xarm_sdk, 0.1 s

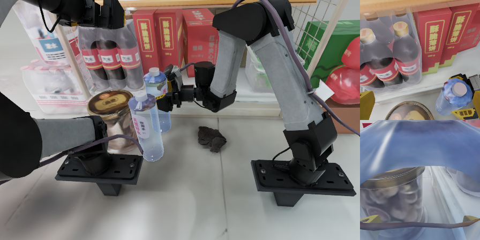R 280 140 43, 8 99 -10, 100 -8 0, 77. L 235 246 295, 85 -18 -50, -21 -98 0, 93. Camera -264 5 410, 74 8 -67, 8 -100 -4
right.set_servo_cartesian([280.1, 140.1, 43.2, -179.0, -84.2, 84.2])
right.set_gripper_position(693)
left.set_servo_cartesian([235.3, 246.0, 295.3, -179.6, -60.0, -12.2])
left.set_gripper_position(843)

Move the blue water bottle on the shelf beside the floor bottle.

right.set_servo_cartesian([281.1, 144.5, 35.3, -170.1, -83.4, 76.0])
right.set_gripper_position(327)
left.set_servo_cartesian([235.2, 245.9, 295.3, -179.6, -60.0, -12.2])
left.set_gripper_position(848)
